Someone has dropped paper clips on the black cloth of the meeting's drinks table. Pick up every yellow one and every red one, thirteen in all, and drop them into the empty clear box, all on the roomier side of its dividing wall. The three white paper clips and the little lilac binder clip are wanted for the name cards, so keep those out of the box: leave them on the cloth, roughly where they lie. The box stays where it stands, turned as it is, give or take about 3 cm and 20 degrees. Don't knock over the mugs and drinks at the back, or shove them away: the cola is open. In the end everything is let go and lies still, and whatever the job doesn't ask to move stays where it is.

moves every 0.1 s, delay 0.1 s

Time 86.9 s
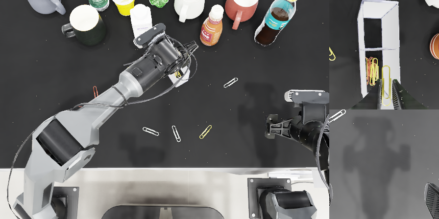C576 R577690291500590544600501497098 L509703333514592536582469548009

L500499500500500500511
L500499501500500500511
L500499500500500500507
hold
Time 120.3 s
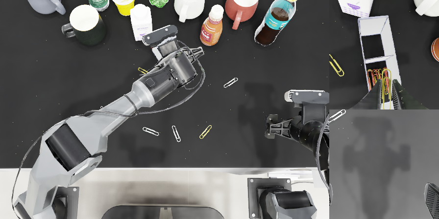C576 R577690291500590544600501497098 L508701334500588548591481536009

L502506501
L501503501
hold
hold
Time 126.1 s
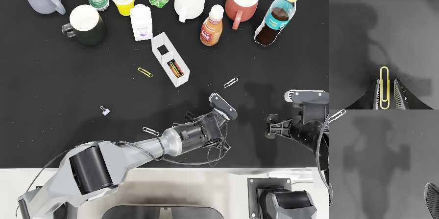C576 R577690291500590544600501497098 L531724287516598515575498434014

L497508500
L497508500
L497508500500500501493
L497508500500500501493
L496502501500498501500
L496496501500496501500
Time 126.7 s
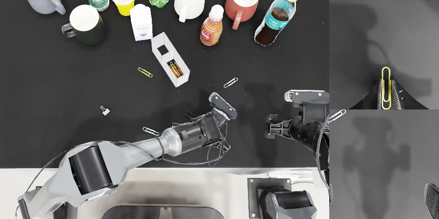C576 R577690291500590544600501497098 L531724288516597516575498434009

L494486506501490500500
L491476511502486499500
L492477511502488499500
L496478509503493498500
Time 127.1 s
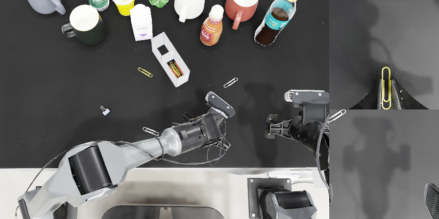C576 R577690291500590544600501497098 L529724288514598516581499441009

L501481507503497497500
L503482505502499497500
L503483504502499497500
L503483504502499497500
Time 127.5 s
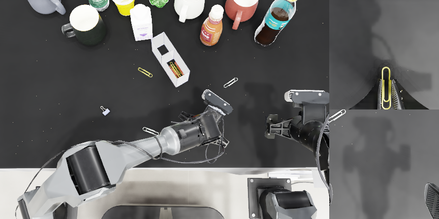C576 R577690291500590544600501497098 L528723289512598517583499444009

L503485504502499497500
L502490503
L501495502
hold
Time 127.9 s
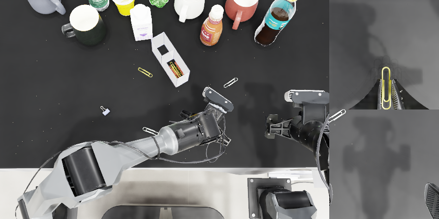C576 R577690291500590544600501497098 L529719290515597519584498445009

hold
hold
hold
L497497507501495499500
L493492514502490498500
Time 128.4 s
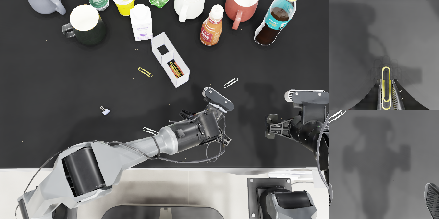C576 R577690291500590544600501497098 L529719290515597519584498446009

L489485523503485496500
L486479529504482495500
L484477532504481496500
L483477532503481496500
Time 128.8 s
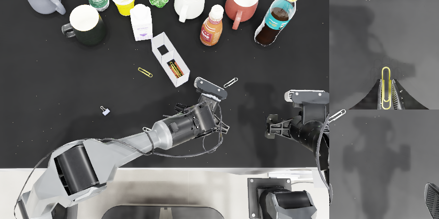C576 R577690291500590544600501497098 L526714298515595526592496460009

L484476532503481496500
L484475532504481495500
L484476532504481495500
L484476533504481496500
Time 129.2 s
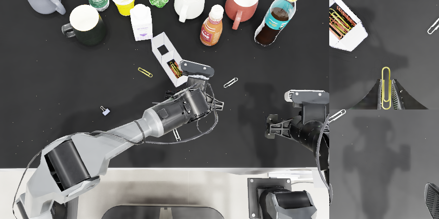C576 R577690291500590544600501497098 L521706309513593533598493481009

L483478533504481496500
L483479534503481496500
L482485534503481496500
L484491532503483496500
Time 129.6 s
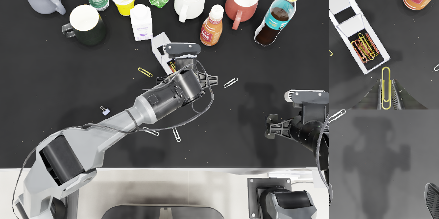C576 R577690291500590544600501497098 L516697320511591541599487502009

L488500524502488498500
L490509519501489499500
L493514515501490499500
L494516514501491499500
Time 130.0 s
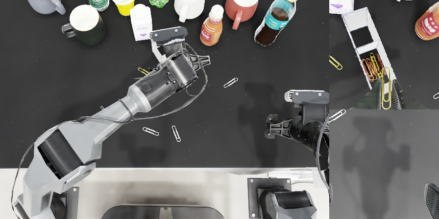C576 R577690291500590544600501497098 L511694328507589545597483518009

L496515513501492499500
L498514510500495500500
L499515506500495500500
L501514505501495500500
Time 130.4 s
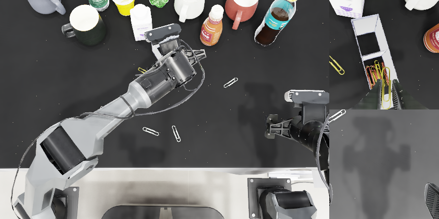C576 R577690291500590544600501497098 L509697332504588546595482527009

L501514504501495499500
L501517503501495499500
L501518502500495499500
L502516501
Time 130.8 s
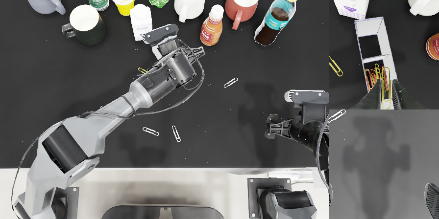C576 R577690291500590544600501497098 L509699334502587548592479533009

L502513500
L502510500
L502509500
L502510500
